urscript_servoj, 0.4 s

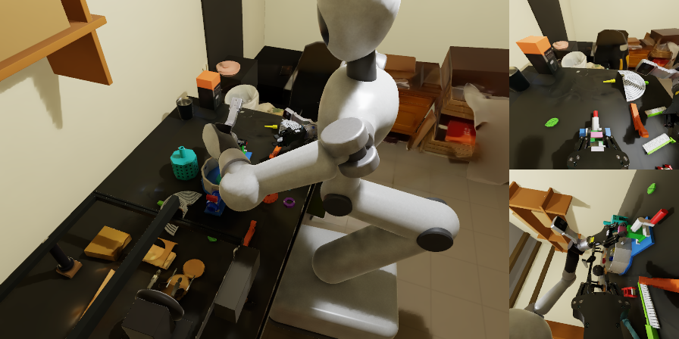R joints 10 75 -85 -109 130 -23 59, 266 -153 127, 70 71 8, 17 -5 -99, 32. L joints -65 14 87 -69 -43 23 -36, 426 -152 80, 0 -74 -67, -100 0 0, 26. Camera 44 879 976, 21 -69 -69, -96 -29 0
servoj([0.1826, 1.3021, -1.4872, -1.8976, 2.2621, -0.3975, 1.0264]) # right
rq_move(136) # right
servoj([-1.1300, 0.2447, 1.5271, -1.2017, -0.7559, 0.4066, -0.6208]) # left
rq_move(161) # left

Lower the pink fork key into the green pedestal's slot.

rq_move(137) # right
servoj([-1.1225, 0.2367, 1.5335, -1.1808, -0.7503, 0.3908, -0.6214]) # left
rq_move(255) # left
